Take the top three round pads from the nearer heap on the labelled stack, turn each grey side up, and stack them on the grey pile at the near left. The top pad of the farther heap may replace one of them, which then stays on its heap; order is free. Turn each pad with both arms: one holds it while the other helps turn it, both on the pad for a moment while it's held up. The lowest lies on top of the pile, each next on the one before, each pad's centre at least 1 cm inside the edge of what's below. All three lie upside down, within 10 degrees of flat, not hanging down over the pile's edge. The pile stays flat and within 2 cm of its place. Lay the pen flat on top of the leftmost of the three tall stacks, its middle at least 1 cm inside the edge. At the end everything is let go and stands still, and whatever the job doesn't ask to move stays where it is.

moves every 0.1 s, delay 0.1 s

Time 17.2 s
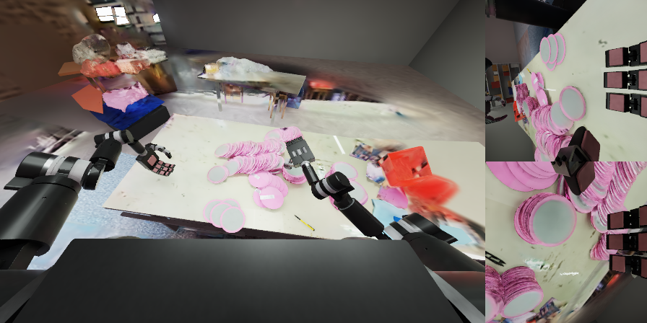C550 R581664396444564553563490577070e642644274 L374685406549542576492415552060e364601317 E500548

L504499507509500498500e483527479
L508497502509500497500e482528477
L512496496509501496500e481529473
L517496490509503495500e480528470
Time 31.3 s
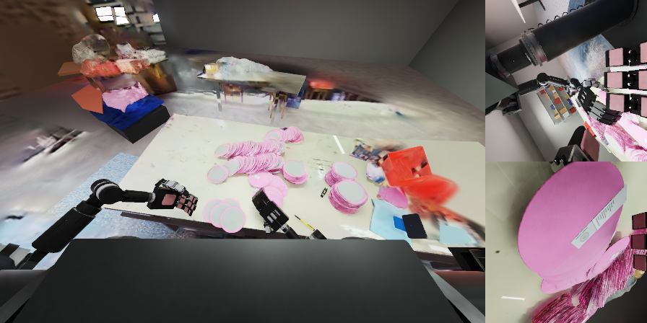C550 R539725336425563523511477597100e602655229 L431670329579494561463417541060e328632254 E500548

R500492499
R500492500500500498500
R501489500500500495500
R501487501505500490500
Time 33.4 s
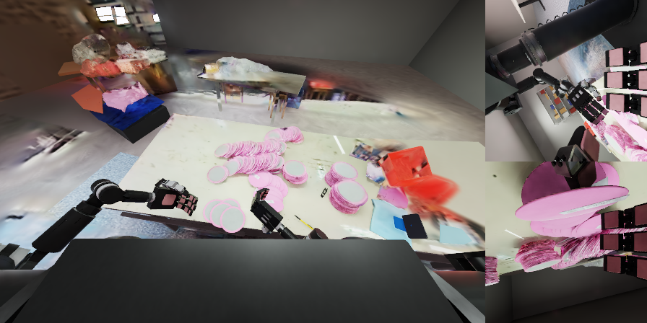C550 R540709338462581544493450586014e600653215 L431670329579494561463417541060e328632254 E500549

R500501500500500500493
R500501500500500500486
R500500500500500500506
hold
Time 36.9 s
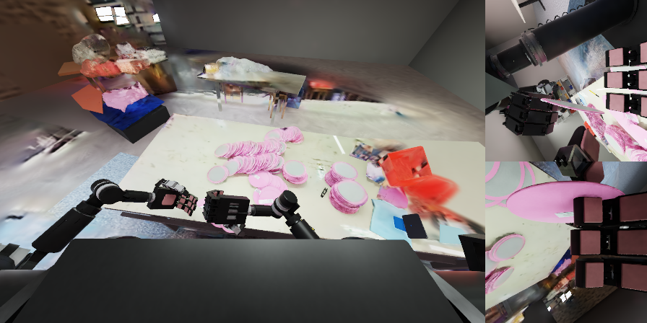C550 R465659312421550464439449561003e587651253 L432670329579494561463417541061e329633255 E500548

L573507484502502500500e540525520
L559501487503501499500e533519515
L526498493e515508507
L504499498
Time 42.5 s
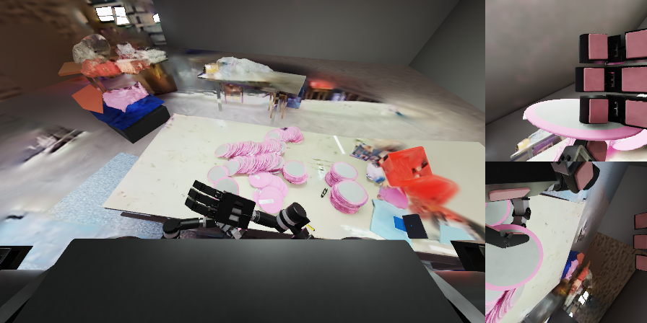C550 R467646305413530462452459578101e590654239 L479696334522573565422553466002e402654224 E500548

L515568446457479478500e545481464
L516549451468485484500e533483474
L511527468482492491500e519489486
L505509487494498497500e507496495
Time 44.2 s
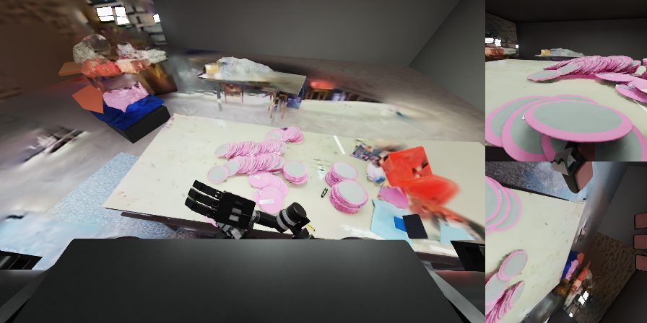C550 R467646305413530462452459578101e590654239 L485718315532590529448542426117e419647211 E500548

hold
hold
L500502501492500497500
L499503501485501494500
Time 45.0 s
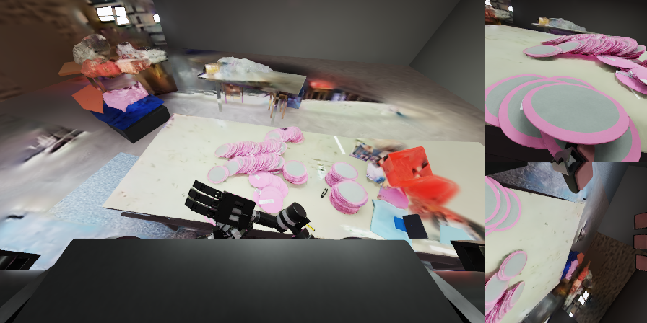C550 R467646305413530462452459578101e590654239 L485722314544590500451523416117e415650216 E500548

L499504499486501494500
L499504496485501494500e488506512
L500504495485502494500e488506513
L500504494485502495500
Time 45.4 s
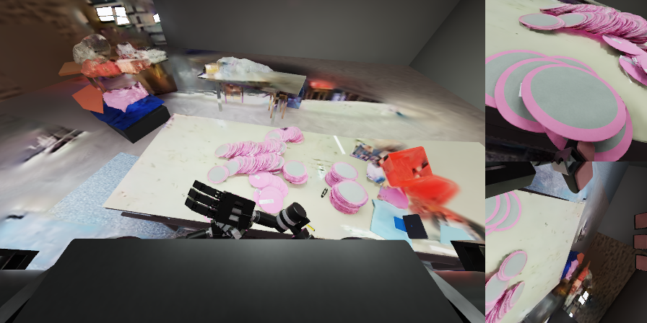C550 R467646305413530462452459578101e590654239 L485724312552582477451507413117e412652222 E500548

L499504495486501494500
L499504495486501494500
L500504494485501494500
L500504495486501494500
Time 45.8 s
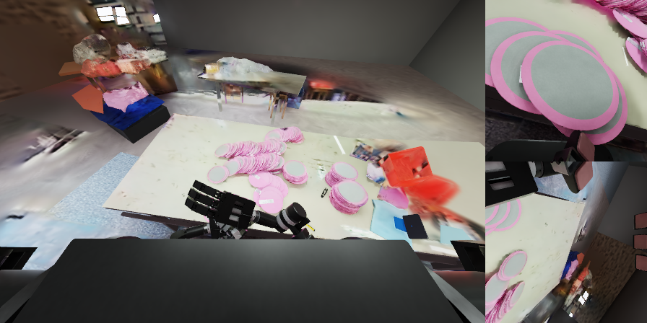C550 R467646305413530462452459578101e590654239 L485726309559569458449491414117e409653227 E500548

L500503498492500497500
L500495498
L500489495
L500488494
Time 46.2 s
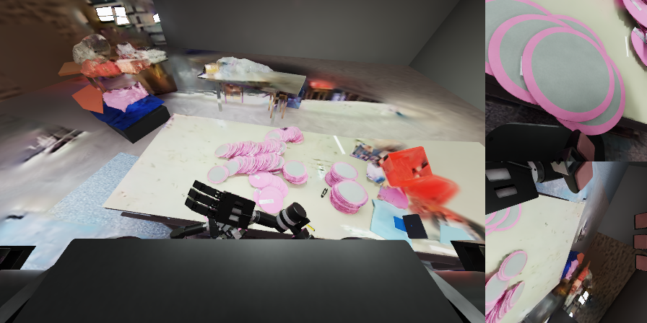C550 R467646305413530462452459578101e590654239 L485724307561564453449486415117e409653229 E500548

L500488495
L500488495
L500493497
hold
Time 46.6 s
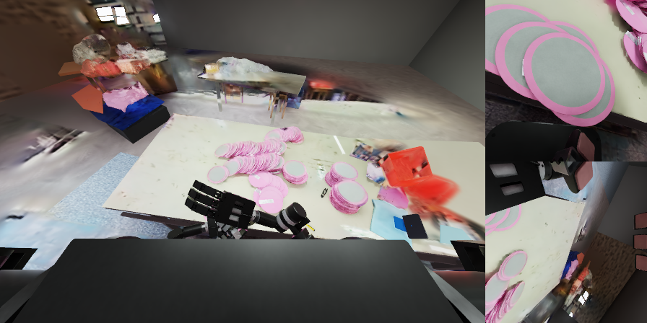C550 R467646305413530462452459578101e590654239 L485719305561564453449486415117e408653225 E500548

hold
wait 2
L498500501501501501500e499501501
L495501506504501502500e496501502
L490501513508502504500e493502504
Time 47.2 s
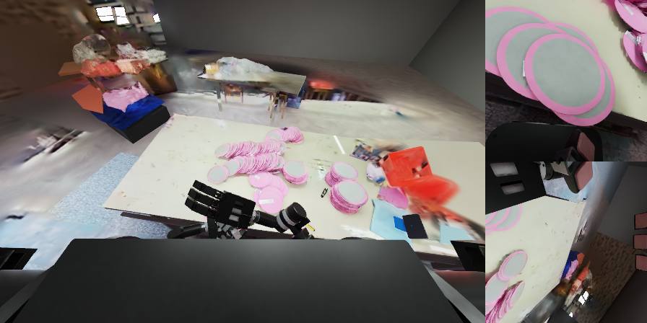C550 R467646305413530462452459578101e590654239 L484719306559567455448488415117e407653225 E500548

L485500518512503506500e490503505
L480499524516503508500e487503506
L476497528519505510500e484504508
L474494533521506511500e481504511
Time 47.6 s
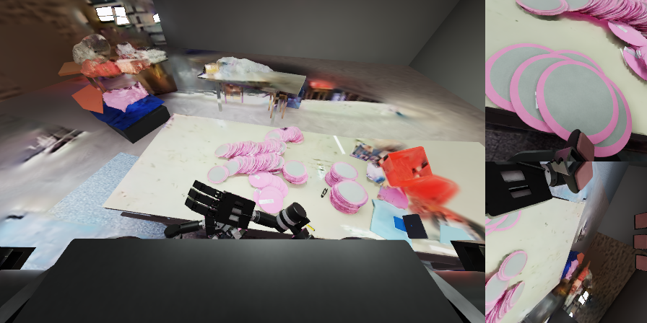C550 R467646305413531462452459578101e590654239 L476719316548583470444502417117e402655228 E500548

L472490537524507512500e478504512
L470485538527508514500e476503512
L470481539529509515500e474503512
L470477539531510515500e472502514
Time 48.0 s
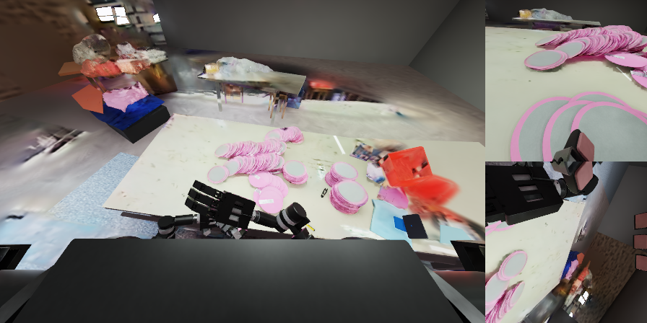C550 R467646305413531462452459578101e590654239 L465713331529596499433519428117e393656232 E500548

L472471538532512516500e471501515
L475467534532513517500e470499516
L478464531533514517500e468498516
L481462525533516518500e467496516
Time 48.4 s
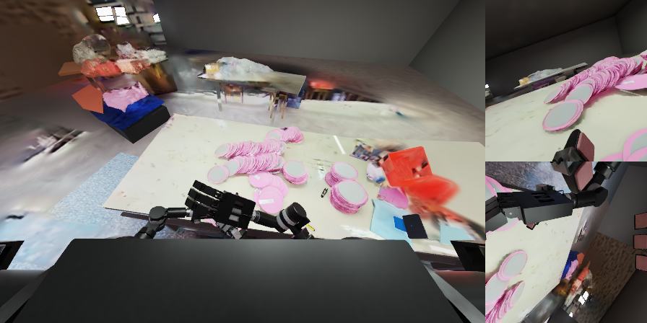C550 R467646305413531462452459578101e590654239 L454700347510589544415531457117e380656239 E500548

L484462519533517518500e467494515
L486463514533517518500e466493514
L489465507532518519500e467491513
L492468500531519519500e467490513
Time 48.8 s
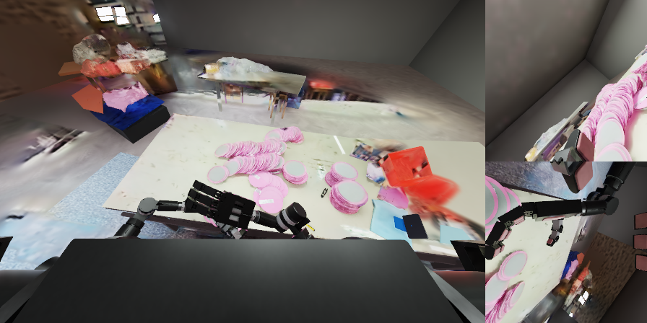C550 R467646305413531462452459578101e590654239 L447681355507551585401513501117e364652246 E500548

L493473494529520518500e467488512
L493479489528520518500e469487511
L493483486526520518500e470486509
L492489483524520518500e472486509
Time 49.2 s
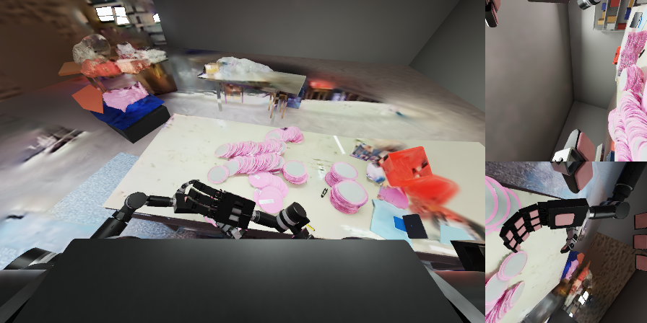C550 R467646305413531462452459578101e590654239 L445671351525518595406482528117e352648250 E500548

L490493482523519517500e473485507
L490498480520519517500e475485505
L488501480518518516500e477486505
L486503481517517514500e478486502
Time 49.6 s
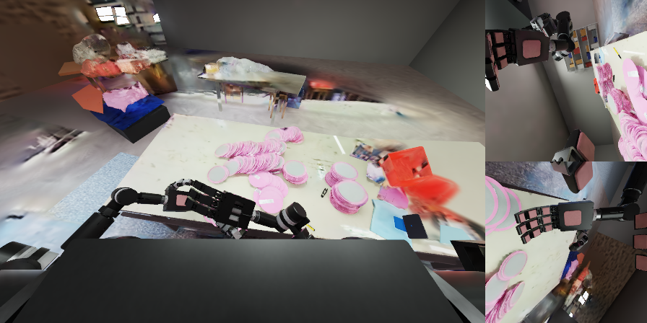C550 R467646305413531462452459578101e590654239 L441669341552497585427447543117e340642253 E500548

L486505482514515513500e481487502
L486506484512513512500e484488501
L487506486511512511500e486490501
L488506488508510509500e488491501
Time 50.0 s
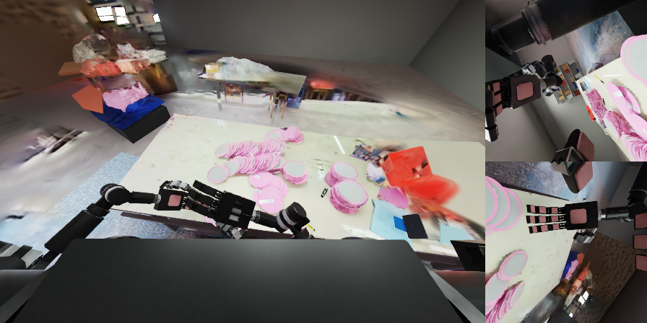C550 R467646305413531462452459578101e591654239 L435671333572492569450425543117e332636253 E500548

L490505491506508507500e491493500
L492504494505506505500e494495500
L495502497503503503500e496497499
Le499499500
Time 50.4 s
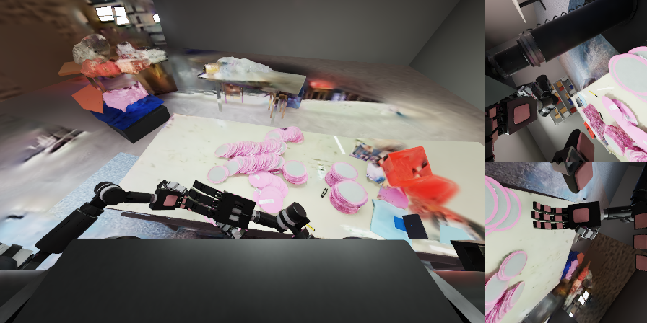C550 R467646305413531462452459578101e591654239 L431673329580494560463416541117e329633254 E500548

hold
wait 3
R503505505499502500500e501500499
R513520519499507499500e503501496
R527539534498513497500e505501492
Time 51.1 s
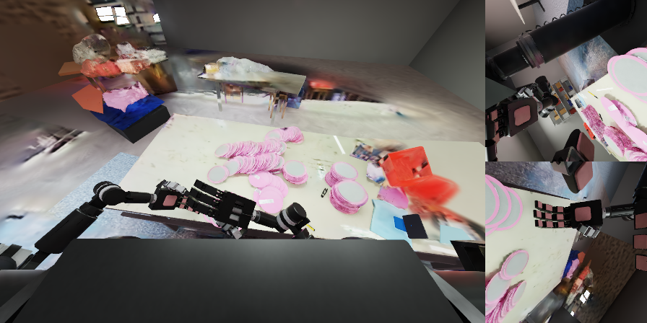C550 R469648308411531465455459579101e591654238 L431673329580494560463416541117e329633254 E500548

R541557544496518495500e508502488
R555572548496522492500e510502487
R568582543496524490500e512501485
R578587534495524488500e513501484
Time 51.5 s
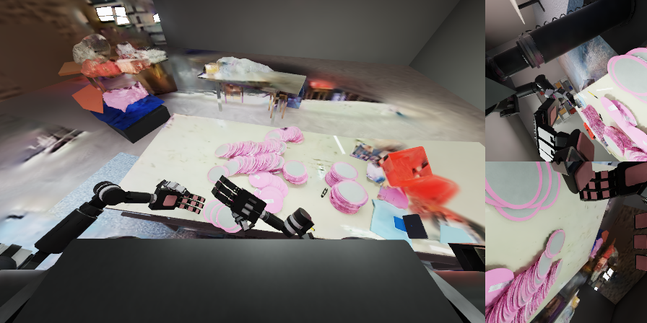C550 R490675328408539492477465591101e595655233 L431673329580494560463416541117e329633254 E500548

R582587522494523487500e512501484
R581580510495521487500e512500485
R572568500495517488500e511500487
R556550496495512491500e508500490
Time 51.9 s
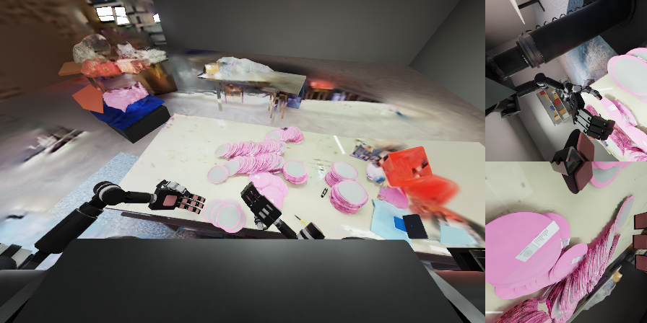C550 R525711336420557519503473596101e600655227 L431673329580494560463416541117e329633254 E500548

R533529496497507495500e504500494
R511510498499503498500e502500498
R501502499
hold
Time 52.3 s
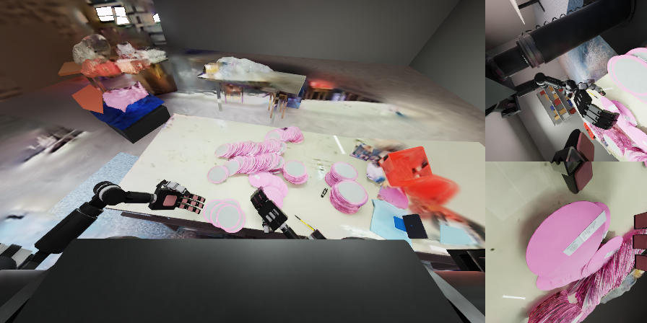C550 R537721335426563524511476597101e602655225 L431673329580494560463416541117e329633254 E500548

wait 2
R503505502
R504510505
R505512506
R505511506
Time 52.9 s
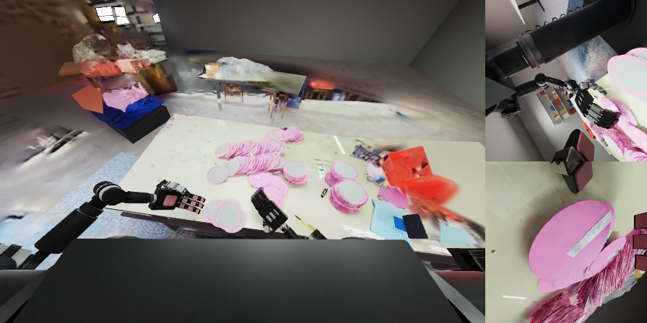C550 R538725336426563524511476597101e602655229 L431673329580494560463416541117e329633254 E500548

R505506509
R505502512
R505500513
R506499513
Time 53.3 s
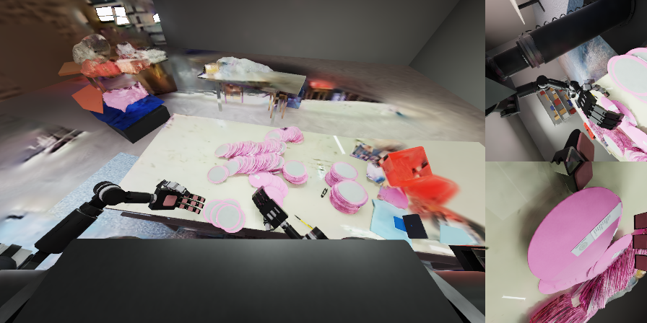C550 R540726341426563524511476597101e603655234 L431673329580494560463416541117e329633254 E500548

R506499513
R504500510
R502495504498500501500
R501489501495500503500
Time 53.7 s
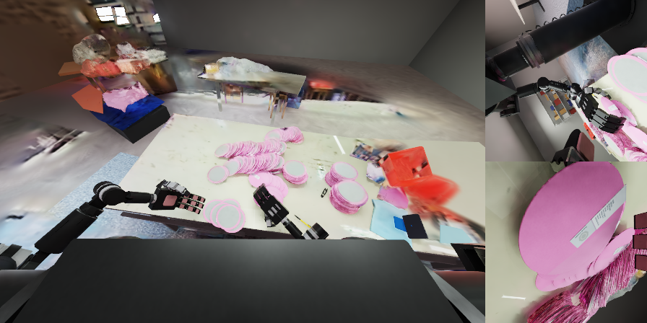C550 R542725345425563523511478597101e604656236 L431673329580494560463416540117e329633254 E500548

R500487500497500499500
R500486501501500495500
R500487500505500490500
R501487501509500486500
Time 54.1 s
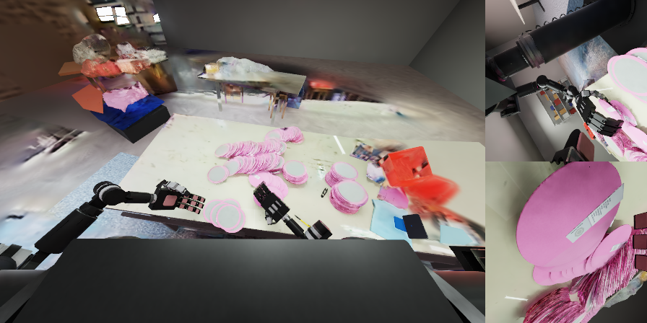C550 R543720346431568523510477597101e605656230 L431673329580494560463416541117e329633254 E500548

R500492500506500492500
R499493500506500492500
R500489501509500487500
R499489501509500486500
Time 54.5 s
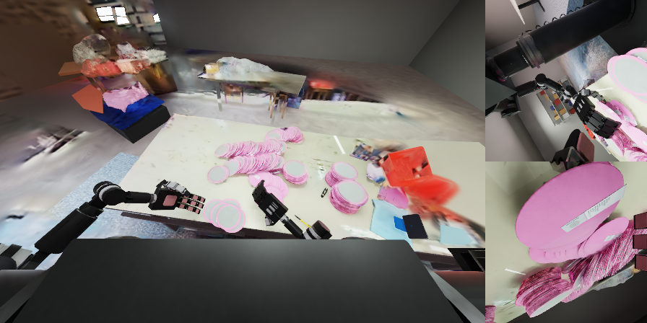C550 R543715346444576533504463593101e604655226 L431673329580494560463416541117e329633254 E500548

R499489501509499486500
R499489502509498486500
R499490502510499486500
R499495501505500493500
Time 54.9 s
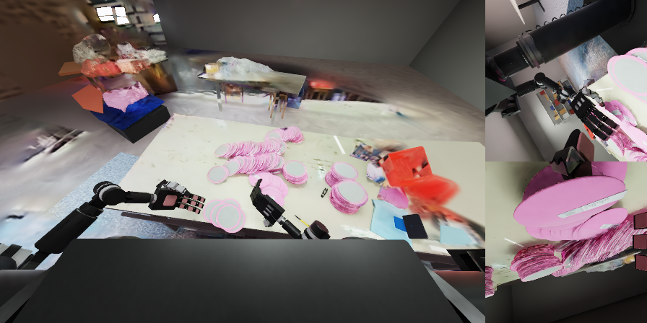C550 R543711347459581542494451587101e603655224 L431673329580494560463416541117e329633254 E500548

hold
hold
hold
hold
R500500500500500500460 L501500500500500500460
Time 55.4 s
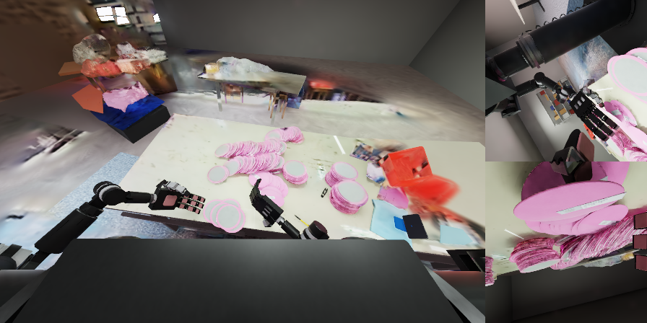C550 R543710347462581544493450586101e602655223 L431673329580494560463416541117e329633254 E500548

R500500500500500500460 L500500500500500500460
R500500500500500500460 L500500500500500500488
R500500500500500500460 L500500500500500500483
R500500500500500500492
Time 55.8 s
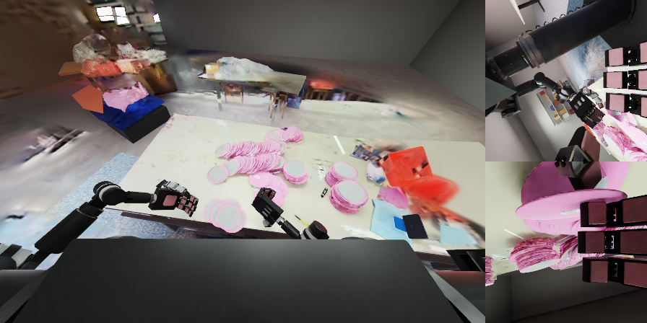C550 R543710347462581544493450586018e602655223 L431673329580494560463416541060e329633254 E500548

R500500500500500500485
R500500500500500500506
hold
hold
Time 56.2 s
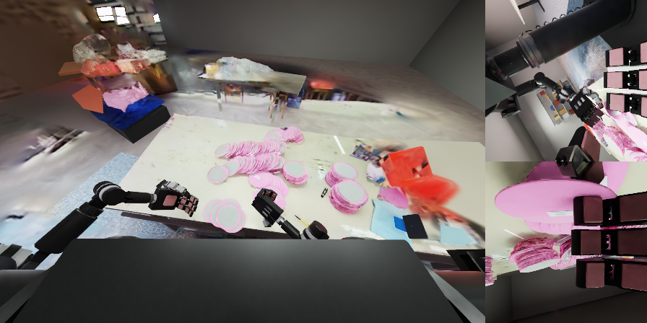C550 R543710347462581544493450586003e602655223 L431673329580494560463416541060e329633254 E500548

hold
R500494500 L500496500
R500488500 L500492500
R500487499 L500491500
R500491499 L500494500
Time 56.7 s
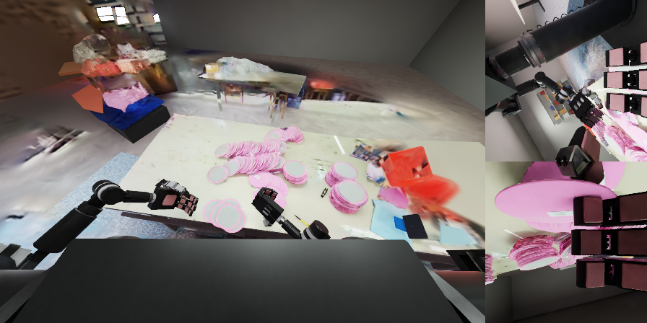C550 R542707347462581544493450586003e603655222 L431671329580494560463416541060e328632254 E500548

R500497500 L500498500
hold
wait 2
R492497500500498502500e500501503
R469486501500493507500e495501510
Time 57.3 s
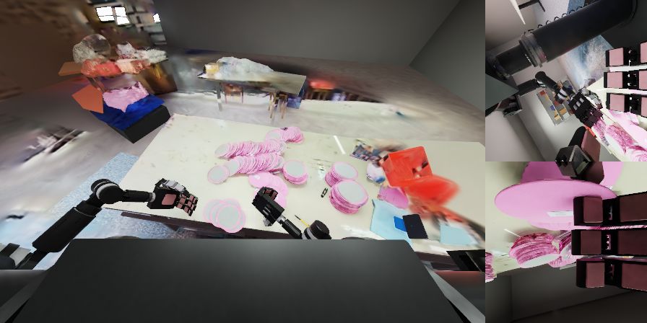C550 R541705347460581543492450586003e603655223 L431670329580494560463416540060e328632254 E500548

R441472501499487513500e489502519
R419459496498481518500e484501527
R406449486498475519500e481500533
R403442475498471518500e479498537
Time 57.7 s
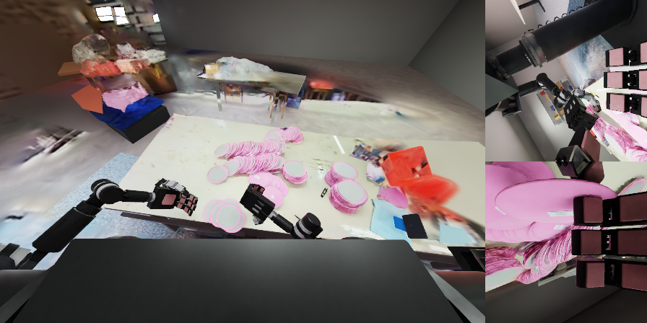C550 R507688343430568524480450584003e598655233 L431670329580494560463416540060e328632254 E500548

R408441463497469516500e478496537
R420445454496469512500e479494536
R436453450497470508500e481493532
R452463453498474505500e483492528
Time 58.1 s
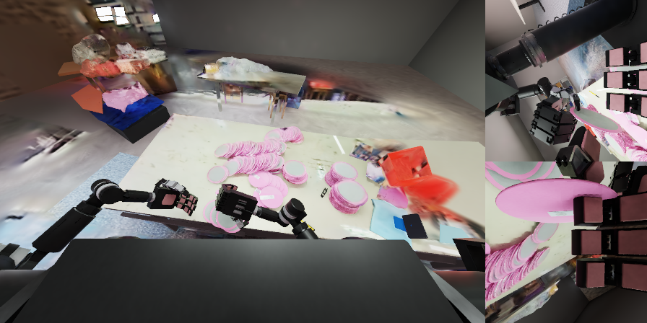C550 R472665323417552481452449571003e589653247 L431670329580494560463416540060e328632254 E500548

R468475463498480502500e487493521
R483486477499488501500e492496512
R495494493500496500500e498499504
hold
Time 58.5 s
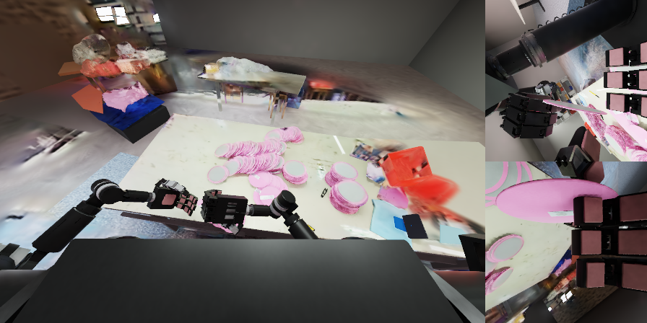C550 R463658312421550464439450562003e585651253 L431670329580494560463416540060e328632254 E500548

hold
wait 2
L516503497e508506505
L550508490e526518514
L572508485e540524520
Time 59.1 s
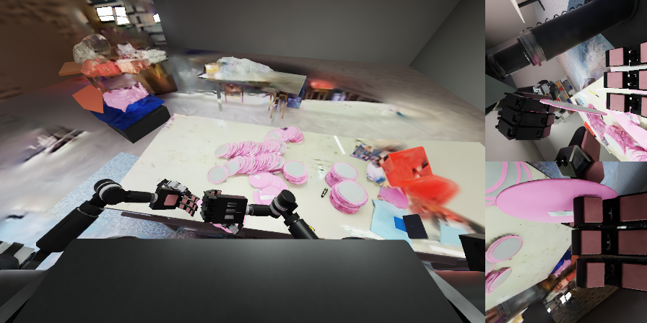C550 R463658312422550463439450561003e585651254 L437671328579494561463416540060e331634256 E500548

L559502487502502500500e534519516
L524499494e514507506
L504500499
hold
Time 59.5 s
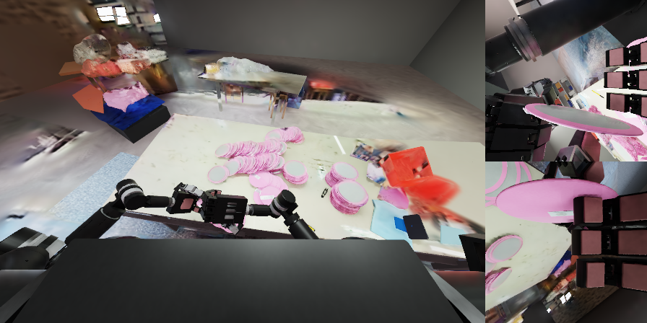C550 R463658312422550464439450561003e585651254 L456672324580493559464416540060e342640261 E500548

hold
hold
L500500500504498496460
L499499501508496492460
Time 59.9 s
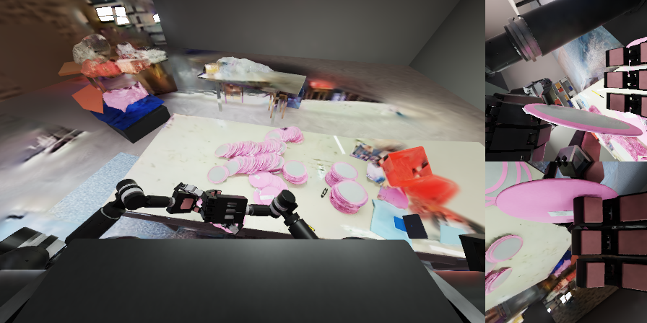C550 R463658312422550464439450561003e585651254 L456672325579489560461416536017e341641258 E500548

L498502498508495492490
L499502498508495492485
L499502498505497495506
L499503498
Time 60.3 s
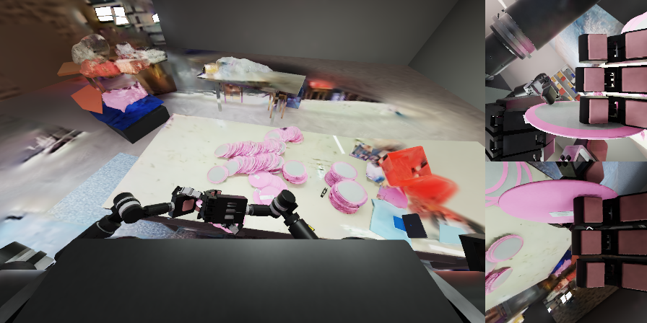C550 R463658312422550464439450561003e585651254 L456672325573474563450417524002e339642249 E500548

hold
hold
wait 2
R500500500497502502500 L500500500496502502500
R500500501494504505500 L500501499493504505500
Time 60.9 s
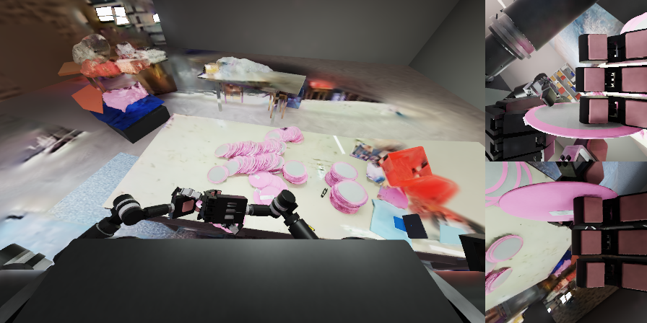C550 R463658312421550464440450562003e585651253 L455672324574475563450417525002e339642248 E500548

R500500501492504505500e502502495 L500500500493504505500
R500500500492503504500e503502496 L500500499493503504500
R501500500493503504500 L500500499494503504500
R501500501493503505500 L500500499493504504500
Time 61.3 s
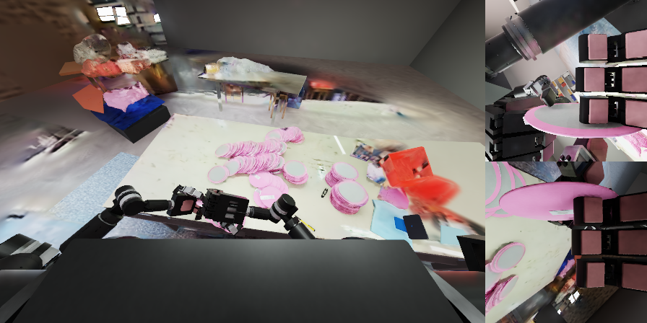C550 R463657312416540463447453571003e585651250 L455673324578488561458417537002e340641256 E500548

R500500501493503505500 L499500500493504504500
R500500501492504504500 L499500499493503505500
R500500500495502503500 L500499500496501503500
Re504501502 L501499501
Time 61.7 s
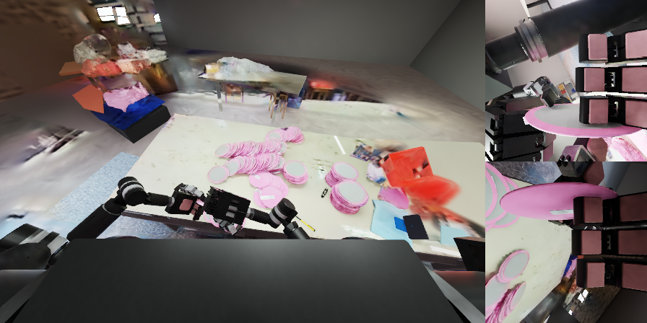C550 R463657313412530464454458578003e583651246 L455673323582499558466419548002e342639264 E500548

Re505502503
hold
hold
R501495497500500500540
